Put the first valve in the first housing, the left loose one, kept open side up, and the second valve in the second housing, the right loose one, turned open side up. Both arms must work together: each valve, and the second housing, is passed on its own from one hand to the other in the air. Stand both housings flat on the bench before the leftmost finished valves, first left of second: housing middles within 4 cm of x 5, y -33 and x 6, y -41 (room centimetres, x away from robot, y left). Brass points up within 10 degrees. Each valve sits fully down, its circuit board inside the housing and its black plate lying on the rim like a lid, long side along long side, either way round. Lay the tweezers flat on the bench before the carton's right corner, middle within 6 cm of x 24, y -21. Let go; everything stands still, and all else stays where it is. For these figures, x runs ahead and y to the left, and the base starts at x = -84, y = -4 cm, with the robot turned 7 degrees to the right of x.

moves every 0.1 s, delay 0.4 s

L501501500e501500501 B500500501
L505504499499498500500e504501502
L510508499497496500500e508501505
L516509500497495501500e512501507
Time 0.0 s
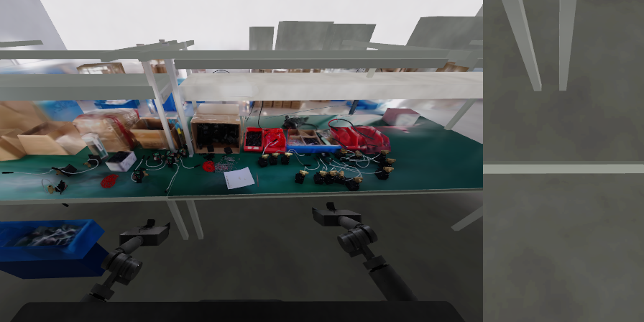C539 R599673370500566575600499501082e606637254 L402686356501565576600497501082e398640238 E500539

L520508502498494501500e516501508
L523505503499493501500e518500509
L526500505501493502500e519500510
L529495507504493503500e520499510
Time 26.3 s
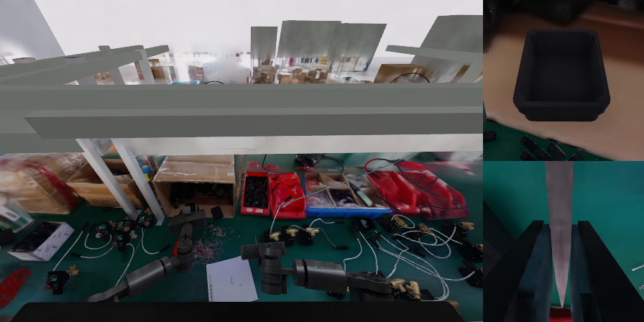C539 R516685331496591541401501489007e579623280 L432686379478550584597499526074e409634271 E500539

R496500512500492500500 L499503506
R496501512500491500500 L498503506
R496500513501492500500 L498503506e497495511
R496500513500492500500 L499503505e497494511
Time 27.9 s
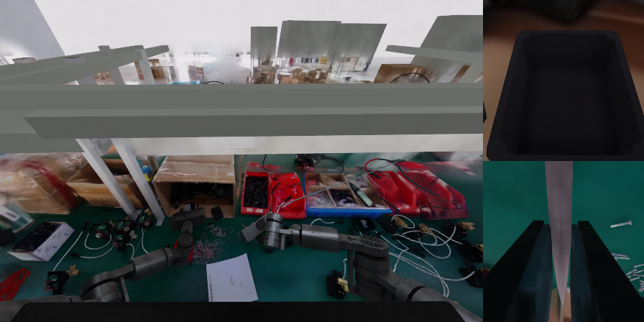C539 R507686352475591534420500440007e579609295 L430691386477550584596500526066e410628281 E500539

R495511505 L500501500500501500487
R495511504 L500500500500500500487
R496509503 L500497500
R497508502 L500496500
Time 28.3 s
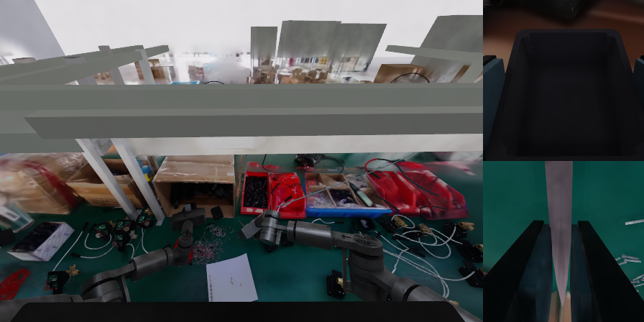C539 R506690354474591533421500439007e574608295 L430691386477550584596500526051e410628281 E500539

R499507501 L500493500e492501500
R500506500e497497502 L500490499e492502499
R500504499e499496503 L502490496
R500502501 L503493492
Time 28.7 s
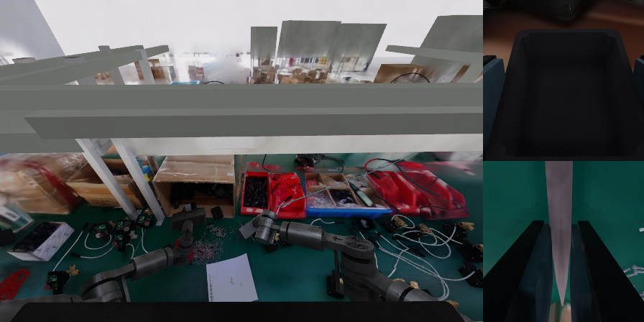C539 R504694356474591533421500439007e569608293 L430690386477550584596500526051e409628281 E500539

R500502500500500500523 L503494490
R500501500500500500523 L503494489
R500500500500500500511 L503494489
L503494489
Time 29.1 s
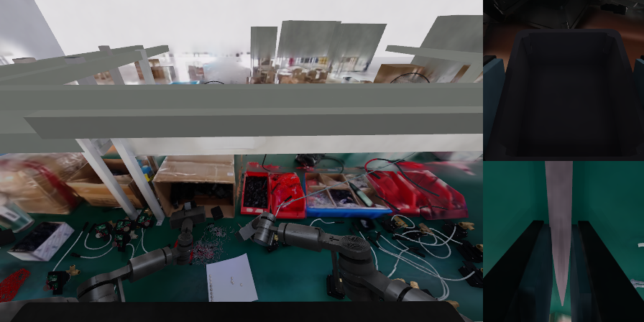C539 R504696356475591533421500439007e567607293 L431686384477550584597500526051e407630279 E500539

L504494489
L504494489
R500498500 L503494489
R500495500e506494507 L503494489
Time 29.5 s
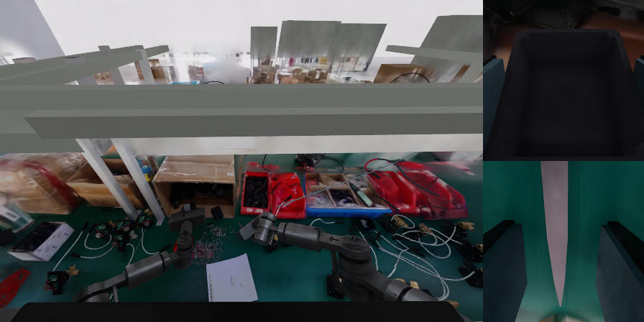C539 R504696356474591533421500438030e567607293 L432683380477550584596500526051e406632275 E500539

R500491500e508493509 L503494489500502500490
R501488502 L503493490500503500490
R501488500500500500540 L503492491500507500490
R501488499500500500540 L503490493500511500490
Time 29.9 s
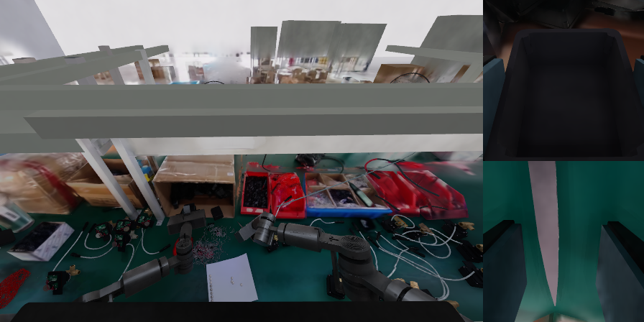C539 R503695355474591533421500438030e569606294 L434679375477550584597500526051e403634271 E500539

R502489497500500500528 L501490493500511500490e480505484
R504490496501500500509 L502489493500511500490e482504484
R505491495 L501491492500511500490
R506491495 L501490493500512500490
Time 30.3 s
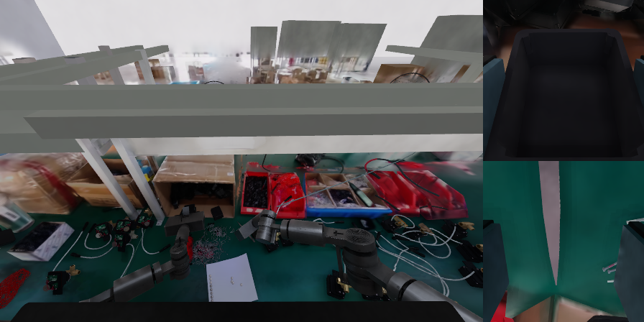C539 R504690355474591533421500438065e572604297 L435676371486550586599501516051e398636267 E500539

R505490495 L501490493500512500490
R505490495 L501489493500511500490e478498492
R505491495 L501489492500511500490e480497493
R504491494 L502490492500512500490
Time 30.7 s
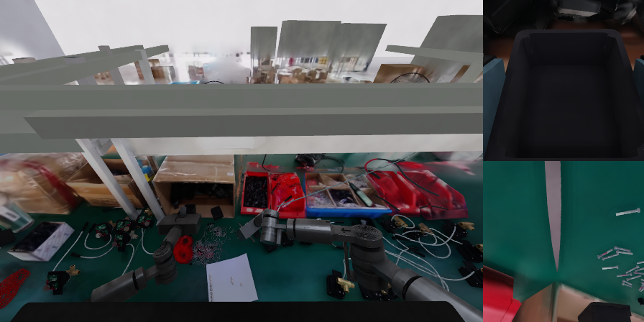C539 R505686353475591533421501438074e578604299 L436671368502550587600500498051e388636263 E500539

R504492496e507506497 L501492495500509501490
R503494497e505507496 L500494497500506500490
R501499497 L500497498500504500490e496500496
Le502503495
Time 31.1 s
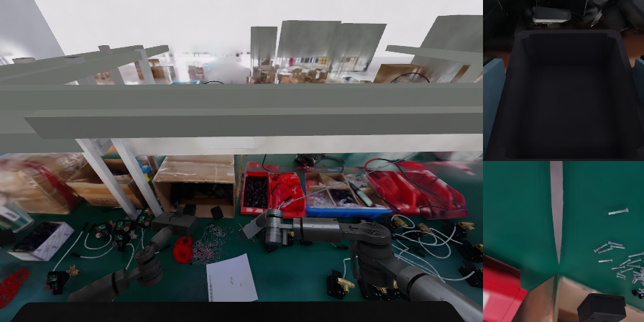C539 R508681350475591534421501438074e582604300 L437666365518550585598501479051e378634261 E500539

hold
hold
hold
R498501496498501502500e501501500
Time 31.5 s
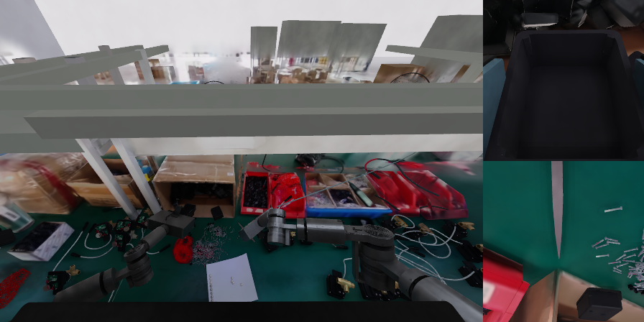C539 R508680349474591533422501438074e584605299 L437665364522550584597501474051e374633261 E500539

R495503486492504506500e503505497
R491506472485509510500e506512492
R486506460480513515500e509518487
R482501452474517519500e513522483
R481494448469520521500e514525478
